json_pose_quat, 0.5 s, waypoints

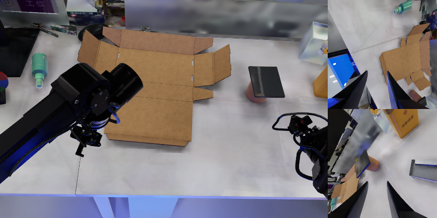R 434 -411 107, 88 6 -47, -30 -69 -65, 40. L 329 133 220, 33 21 -92, 93 -26 27, 43. Camera -4 -1 857, 51 -3 -86, 6 -100 7
{"right": {"position": [0.434, -0.411, 0.107], "rotation": [0.225, -0.797, 0.320, -0.461], "gripper": 0.040}, "left": {"position": [0.329, 0.133, 0.220], "rotation": [0.020, 0.767, 0.609, 0.200], "gripper": 0.043}}

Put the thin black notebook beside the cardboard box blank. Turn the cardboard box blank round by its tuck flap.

{"right": {"position": [0.459, -0.365, 0.110], "rotation": [0.431, -0.604, 0.467, -0.480], "gripper": 0.039}, "left": {"position": [0.356, 0.032, 0.111], "rotation": [-0.001, 0.689, 0.687, 0.230], "gripper": 0.044}}
